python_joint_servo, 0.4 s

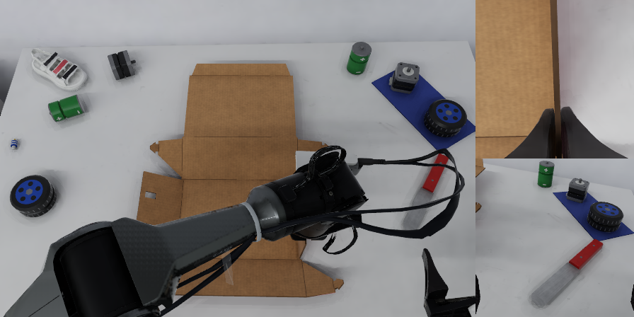R joints 4 -1 2 -2 20 -7, 174 -288 141, 96 5 -28, 9 -99 14, 88. L joints -62 125 -103 7 70 -64, 240 -88 60, 13 2 -99, -1 -100 -2, 2. Camera 5 1 706, 49 2 -87, 1 -100 -2
right.servo_j([0.076, -0.013, 0.029, -0.027, 0.348, -0.117])
right.gripper.move(0.088)
left.servo_j([-1.080, 2.174, -1.806, 0.127, 1.218, -1.123])
left.gripper.move(0.002)

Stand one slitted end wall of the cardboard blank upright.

left.servo_j([-1.080, 2.166, -1.797, 0.112, 1.169, -1.132])
left.gripper.move(0.027)
